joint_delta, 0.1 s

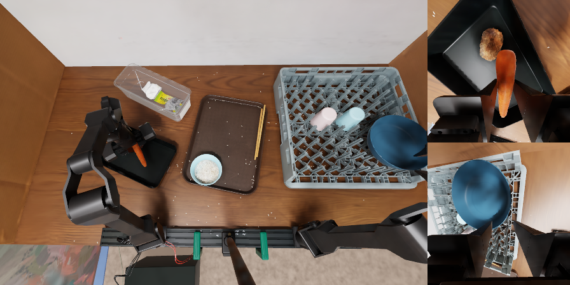R joints -61 100 96 -75 -13 30, 210 -548 214, 29 -6 -96, -96 -1 -29, 40. L joints 18 105 71 -56 0 -13, 310 351 70, 0 0 -100, 52 -85 0, 23. Camera 63 38 798, 35 2 -94, 0 -100 -2

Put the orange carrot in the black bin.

R500500500500500500501 L588497482513503486493
